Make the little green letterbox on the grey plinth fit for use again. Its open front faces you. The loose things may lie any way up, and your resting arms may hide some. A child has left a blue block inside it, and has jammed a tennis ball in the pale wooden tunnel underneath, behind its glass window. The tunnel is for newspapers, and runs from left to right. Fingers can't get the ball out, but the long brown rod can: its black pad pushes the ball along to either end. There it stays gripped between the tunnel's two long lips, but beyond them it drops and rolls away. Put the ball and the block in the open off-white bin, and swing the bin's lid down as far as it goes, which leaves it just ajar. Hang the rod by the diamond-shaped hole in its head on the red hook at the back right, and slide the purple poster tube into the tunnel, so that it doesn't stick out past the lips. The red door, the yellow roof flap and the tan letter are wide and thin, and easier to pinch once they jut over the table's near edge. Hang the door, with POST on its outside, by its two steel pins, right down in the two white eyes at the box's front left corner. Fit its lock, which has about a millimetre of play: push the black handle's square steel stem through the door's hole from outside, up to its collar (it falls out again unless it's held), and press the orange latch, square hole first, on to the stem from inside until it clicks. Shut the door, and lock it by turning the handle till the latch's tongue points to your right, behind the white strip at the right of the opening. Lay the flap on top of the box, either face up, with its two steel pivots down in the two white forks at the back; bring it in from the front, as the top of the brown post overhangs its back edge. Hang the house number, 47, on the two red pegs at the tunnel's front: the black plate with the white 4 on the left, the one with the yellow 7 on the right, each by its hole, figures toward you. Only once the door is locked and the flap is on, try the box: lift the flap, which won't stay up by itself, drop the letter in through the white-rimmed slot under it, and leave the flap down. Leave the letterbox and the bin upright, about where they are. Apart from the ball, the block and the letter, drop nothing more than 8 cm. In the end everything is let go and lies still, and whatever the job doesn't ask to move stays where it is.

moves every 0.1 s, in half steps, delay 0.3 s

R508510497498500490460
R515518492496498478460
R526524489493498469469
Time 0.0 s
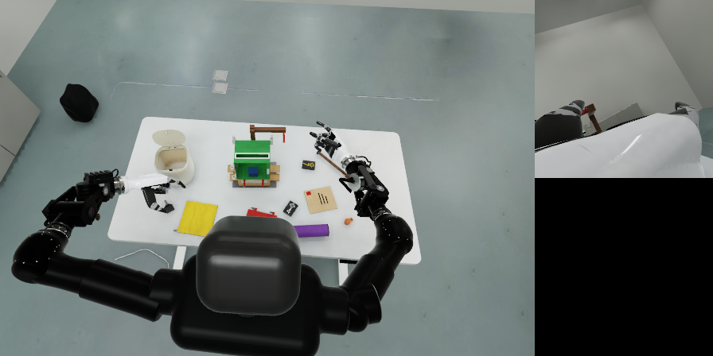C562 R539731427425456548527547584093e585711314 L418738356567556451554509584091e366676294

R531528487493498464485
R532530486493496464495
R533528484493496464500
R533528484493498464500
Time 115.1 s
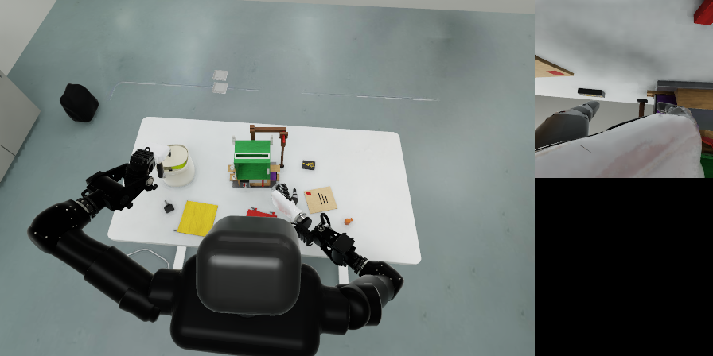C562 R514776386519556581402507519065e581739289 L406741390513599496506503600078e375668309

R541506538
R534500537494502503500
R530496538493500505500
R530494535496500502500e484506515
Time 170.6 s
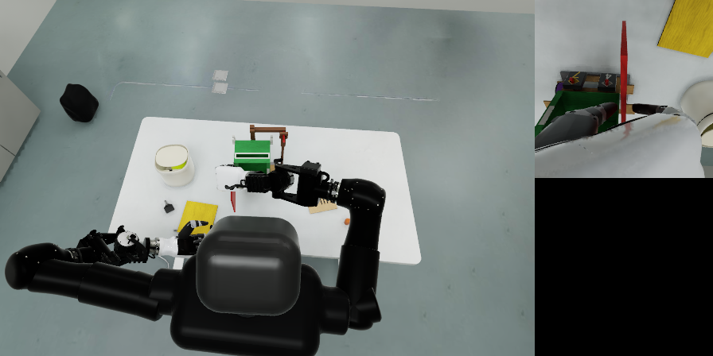C562 R463739372498596529400500496017e558679331 L449738338565482573549584478016e365676290

R501496499 L493514510496492496500
R501496499 L495516509496492496500
R501496499 L491518513491486495500
R501496499 L489520515491486495500
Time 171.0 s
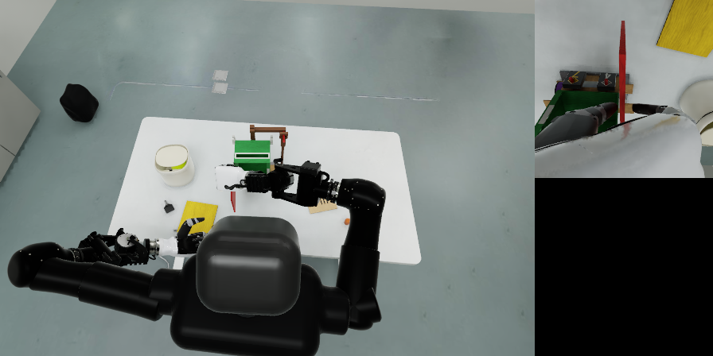C562 R463738372498596529400499496017e558679330 L447741340560483579552582478044e365677291

R503496500 L491520513491486495500
R504498498 L495516509494490497500
R504498498 L493514507494490497500
R501496499 L488518513491486495500
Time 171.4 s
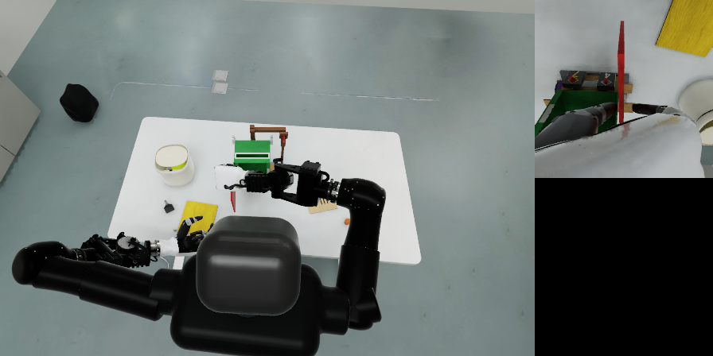C562 R462738372498596529400499496017e558679330 L444745343551486585557579478044e365680292

R503496500 L488520513490486493500
R503496500 L489520512493486493500
R501496499 L489520512493486493500
R501496499 L489520512490484493500
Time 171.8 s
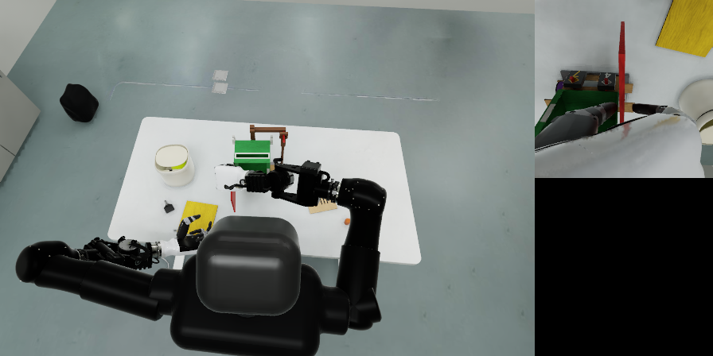C562 R463737372498596529400499496017e558678330 L442748346542490590561576480044e365682293

R503496497 L489520512490484493500
R503498497 L492518509493486493500
R504496498 L489518509493486493500
R504496498e501488496 L488518510491484492500
